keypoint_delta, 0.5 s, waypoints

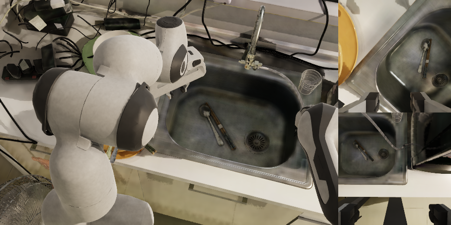R 403 877 385, 0 100 7, 97 2 -26, 78. L 25 1064 622, 8 98 -19, 87 2 48, 34. Camera 1415, 0 89 46, 100 0 0

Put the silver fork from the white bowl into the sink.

L446496538516495495508499491
